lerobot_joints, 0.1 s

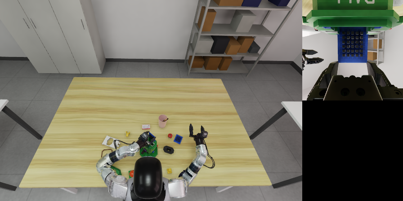R joints -25 -25 -45 -6 31 45 26, 375 -322 262, 100 1 9, -4 94 34, 82. L joints -49 48 -38 -33 -79 36 29, 320 -19 236, 70 -66 -26, 69 73 0, 55. Camera -130 5 1116, 65 -2 -76, 0 -100 3
{"right_j1.pos": -24.8, "right_j2.pos": -24.7, "right_j3.pos": -44.9, "right_j4.pos": -6.4, "right_j5.pos": 30.8, "right_j6.pos": 44.8, "right_j7.pos": 25.6, "right_grip.pos": 97, "left_j1.pos": -49.1, "left_j2.pos": 48.0, "left_j3.pos": -38.4, "left_j4.pos": -32.6, "left_j5.pos": -79.3, "left_j6.pos": 36.5, "left_j7.pos": 29.4, "left_grip.pos": 65}

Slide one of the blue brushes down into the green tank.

{"right_j1.pos": -24.8, "right_j2.pos": -24.7, "right_j3.pos": -44.9, "right_j4.pos": -6.4, "right_j5.pos": 30.8, "right_j6.pos": 44.8, "right_j7.pos": 25.6, "right_grip.pos": 97, "left_j1.pos": -47.4, "left_j2.pos": 47.7, "left_j3.pos": -39.6, "left_j4.pos": -31.9, "left_j5.pos": -75.9, "left_j6.pos": 34.8, "left_j7.pos": 27.5, "left_grip.pos": 17}
